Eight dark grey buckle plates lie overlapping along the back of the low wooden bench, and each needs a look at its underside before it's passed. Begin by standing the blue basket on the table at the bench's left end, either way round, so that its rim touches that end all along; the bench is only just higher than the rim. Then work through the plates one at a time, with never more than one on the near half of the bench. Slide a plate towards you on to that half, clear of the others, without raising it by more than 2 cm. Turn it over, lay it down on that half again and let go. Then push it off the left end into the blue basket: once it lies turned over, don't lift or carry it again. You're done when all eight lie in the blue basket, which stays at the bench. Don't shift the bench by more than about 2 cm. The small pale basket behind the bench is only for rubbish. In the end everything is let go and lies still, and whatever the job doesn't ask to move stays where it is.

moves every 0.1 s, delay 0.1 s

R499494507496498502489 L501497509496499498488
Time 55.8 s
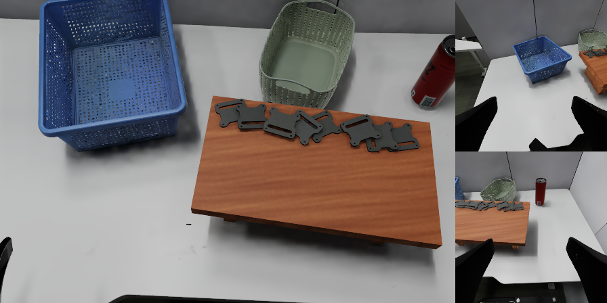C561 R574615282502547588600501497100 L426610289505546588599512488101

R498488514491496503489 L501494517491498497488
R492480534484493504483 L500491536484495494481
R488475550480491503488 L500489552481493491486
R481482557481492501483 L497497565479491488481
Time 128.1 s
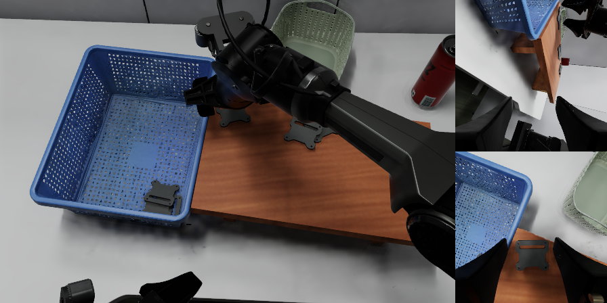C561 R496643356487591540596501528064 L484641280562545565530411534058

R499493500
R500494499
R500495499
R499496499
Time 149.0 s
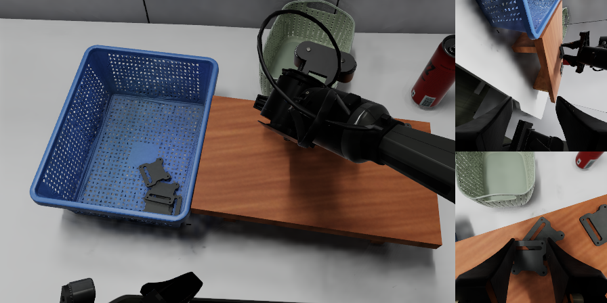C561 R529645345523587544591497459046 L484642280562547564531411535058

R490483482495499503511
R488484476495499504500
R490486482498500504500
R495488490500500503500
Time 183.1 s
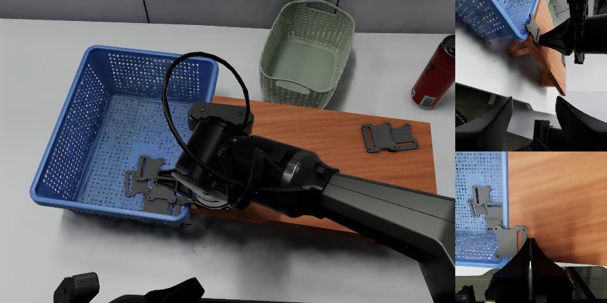C561 R491647316495597524600506495000 L484641280562547563545413520057

R472493508503494501500 L502499500491492489500
R477491507503493500500 L502499500497496495500
R487487504504488500500 L502499501
R493485501505485500500 L502498501
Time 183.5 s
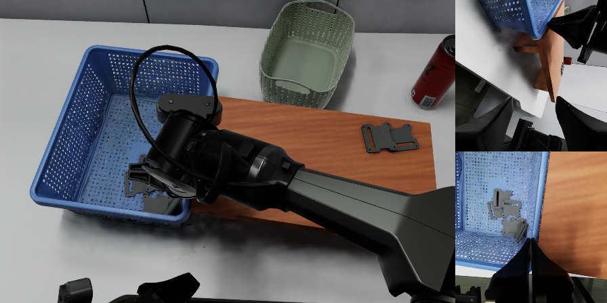C561 R482646320490596527600509504000 L484642280562547562530412537057

R502483503505480501514 L502498501
R508481506505476501509 L502498500503500501500
R527481512504472501529 L502498500
R545482516503470500524 L501499500
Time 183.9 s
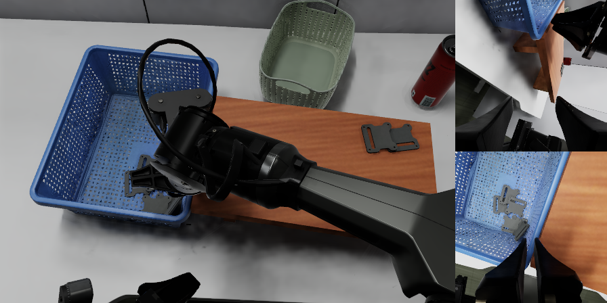C561 R484644322485595527595507530022 L484642280562546563529411536057

R559484518503469500536
R564486518504469500525
R564488518504468501517
R562490518504467501507
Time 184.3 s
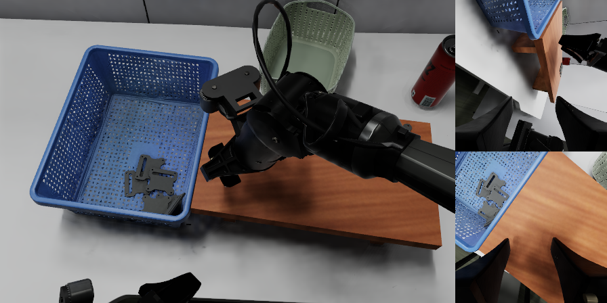C561 R503641327479595521582506557059 L484642280562546564530411535057

R560492518504465501500
R559493517504464501500
R559495516504463501500
R560497514503463500500
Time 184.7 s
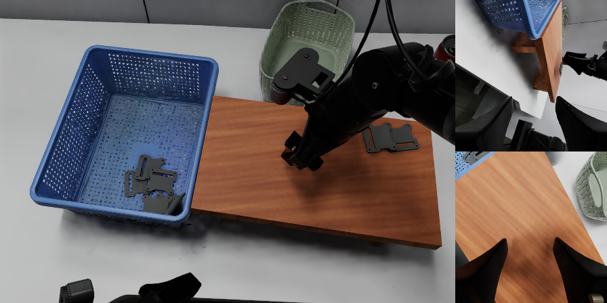C561 R524641335471594515556504583064 L484642280562546564530411535057

R557499512503465500500
R553501511502466501500
R539500509501473501500
R527499506501479501500
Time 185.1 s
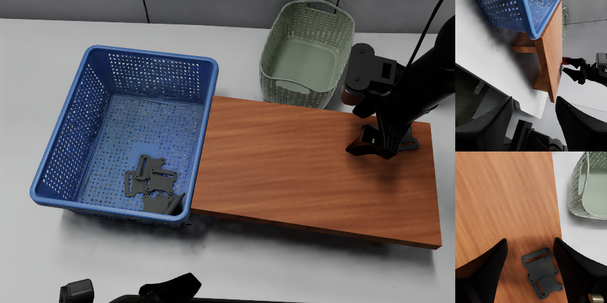C561 R545643340467594505518501598064 L484642280562546564530411535057

R513497502500488501500
R504495499500494501500
R499494498
R497494498
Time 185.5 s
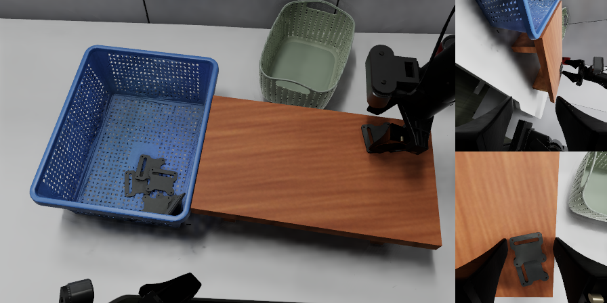C561 R549643340467594503509500600064 L484642280562546564530411535057

R497494498
R497494498
R497495498
R498496499
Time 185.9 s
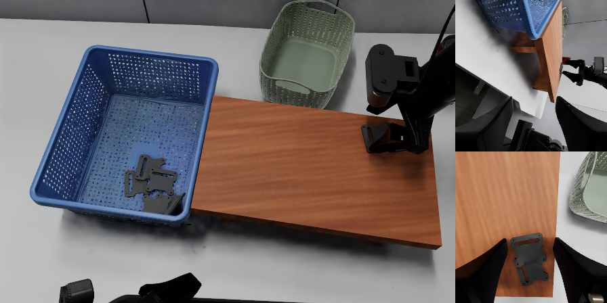C561 R549643340466594502508501600064 L484642280562546564530411535057

R499497499
R499497500
R499498500
hold
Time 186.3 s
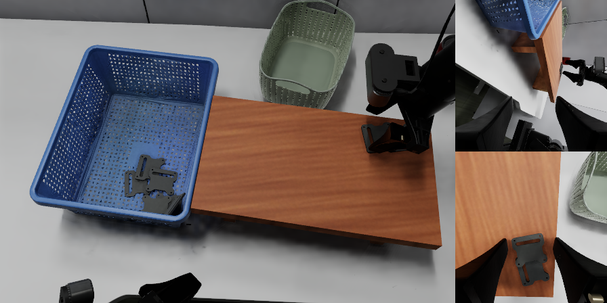C561 R548642340466594501508501600064 L484642280562546564530411535057

hold
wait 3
R499505498500496501500
R497510495500492501500
R497514494500491501500
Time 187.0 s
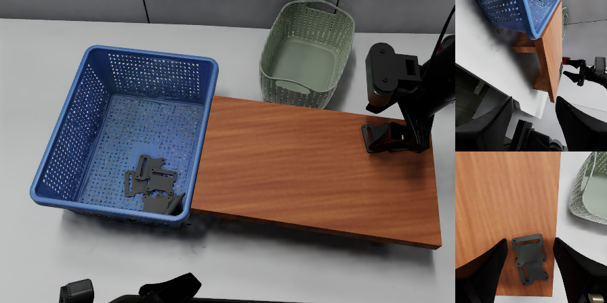C561 R548642340465594502506500600064 L484642280562546564530411535057

R498518494499493500500
R500520496499495500500
R501521497498496500500
R501517498499497500495
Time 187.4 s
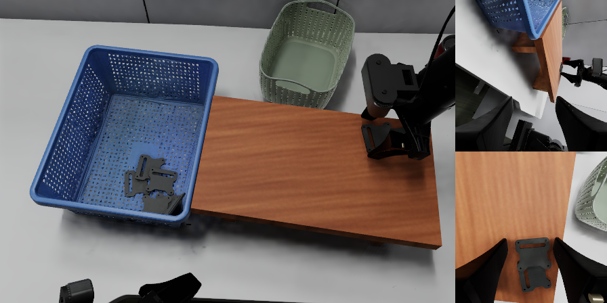C561 R547645338464593499498500600064 L484642280562546564530411535057

R501512499499499500495
R501509499499500499494
R501508499499500499494
R501508499499500499494
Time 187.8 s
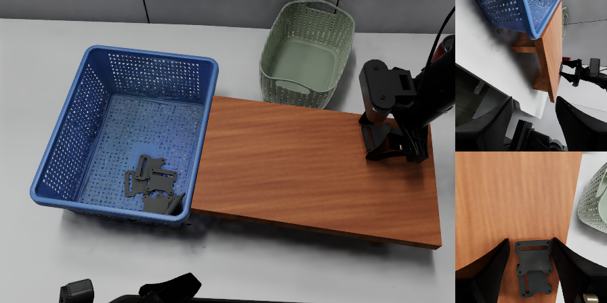C561 R547646338464593498496500600055 L484642280562546564530411535057

R501508499499500499494
R501507499499500500494
R502507500499500500494
R501507500499500499494
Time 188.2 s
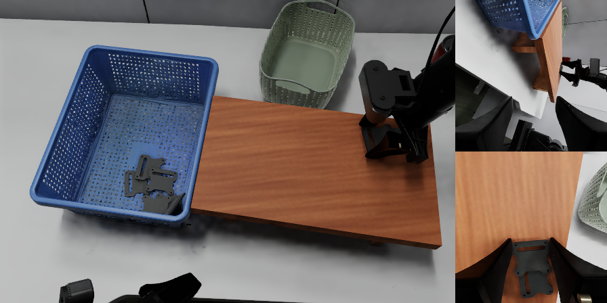C561 R547646337464593498496501600050 L484642280562546564530411535057

R501506500499500499495
R501506500499500500507
R501506500
R501506500
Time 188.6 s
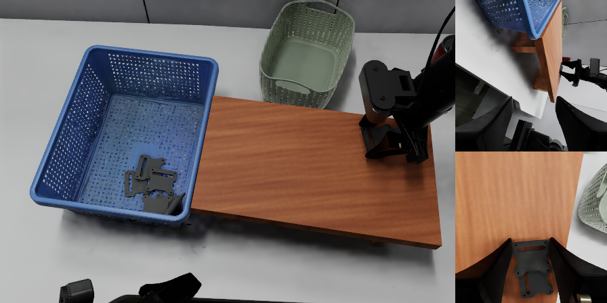C561 R547646337464593498495501600050 L484642280562546564530411535057

R501506500
R501506500
R501506500
R501506500
R501506500
R501506500
R500497499499504499505
R498488499499507499500
R497488498499506500500
R497488498500503500500
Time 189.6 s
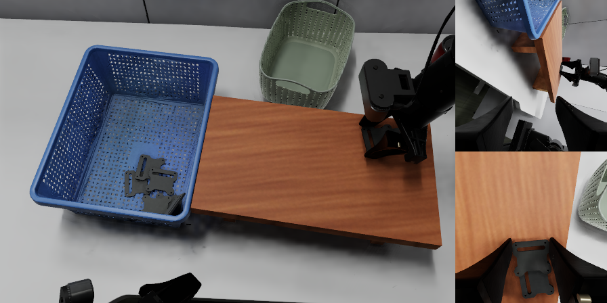C561 R547646338464593498500502600050 L484642280562546564530411535057

R491489495502502500500
R485490491502503500500
R480492489501504500500
R479493489501505500500
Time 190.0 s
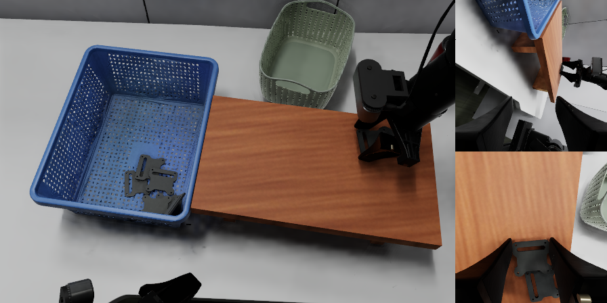C561 R543645335464593498503503600050 L484642280562546564530411535057

R486494493501504500500
R493493497502503500500
R498493500
R500493500
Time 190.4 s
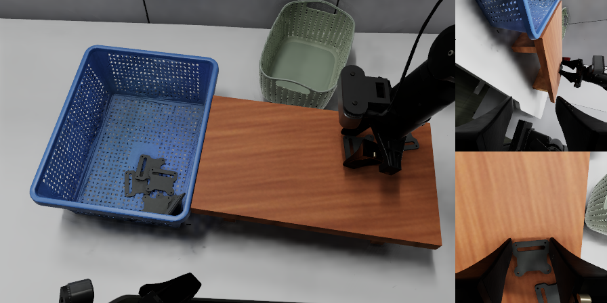C561 R539645333464593499506503600050 L484642280562546564530411535057

R500493500
R500493500
R501494501
R501496500
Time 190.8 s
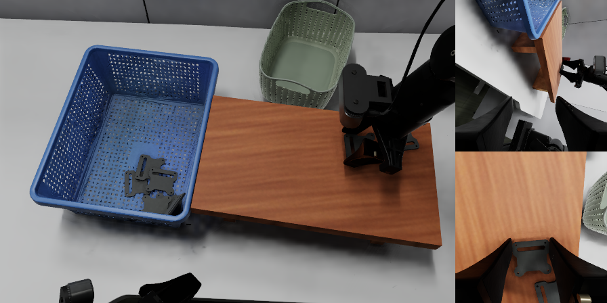C561 R539644333464593501507502600050 L484642280562546564530411535057

R500498500
hold
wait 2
R492499497500506500500
R484500493500512501500
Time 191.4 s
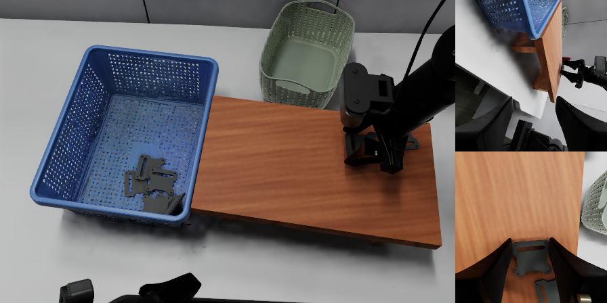C561 R539644333464593501507501600050 L484642280562546564530411535057

R473501488500522502500
R467502485500529502500
R465502485500533502500
R466502486500536503500
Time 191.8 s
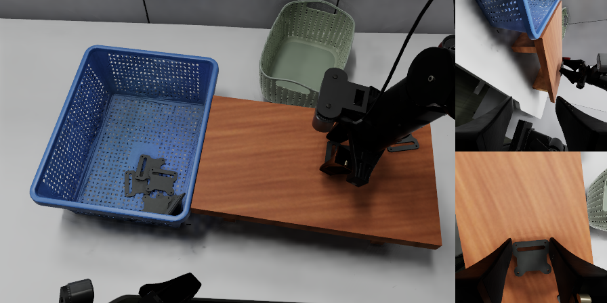C561 R530643329464593510530502595050 L484642280562546564530411535057

R469502488501538503500
R472502490502540503500
R474501491502540503500
R475501491502541503500
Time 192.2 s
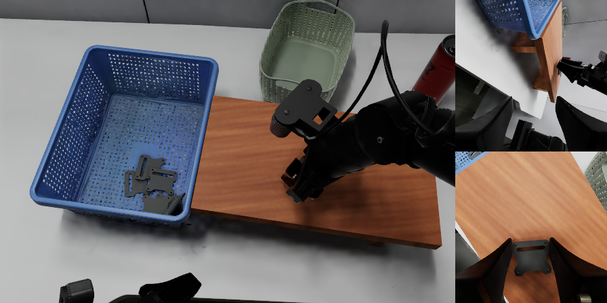C561 R518644324472592526570501571050 L484642280562546564530411535057

R473501490503540503500
R470502489503539502500
R467503489502531502500
R466503487501524501500
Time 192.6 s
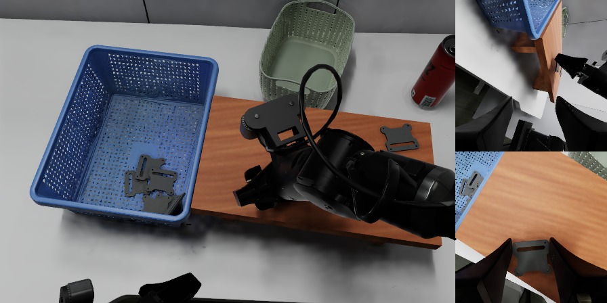C561 R508643320483591539593502536050 L484642280562546564530411535057

R473504489501514499500
R479505491500508498500
R486506494500503498500
R489506496
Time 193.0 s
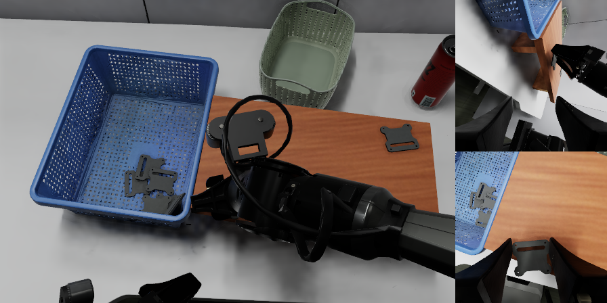C561 R500644317487590541597503524050 L484642280562546564530411535057

R494505498
R497504500
R500504501
R501505501
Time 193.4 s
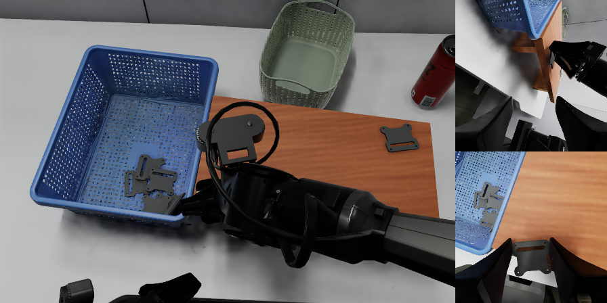C561 R498644316487590541597503524050 L484642280562546564530411535057

R501503501500500498514
R501501501500500498514
R503491501500500498506 L504499514502500498500
R504480500499501498500 L508498528503499497500
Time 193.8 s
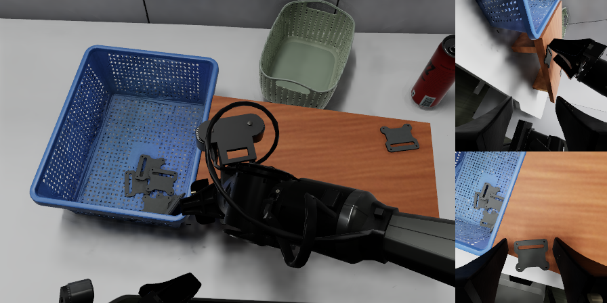C561 R498644316487590541597503524062 L484642281562545564530411534057

R520475498496507497460 L513498545505500495500
R535473496492512497460 L517499553506501495500
R548482495489517496460 L516501546506503496500
R554489495488519496473 L514501534504504497500
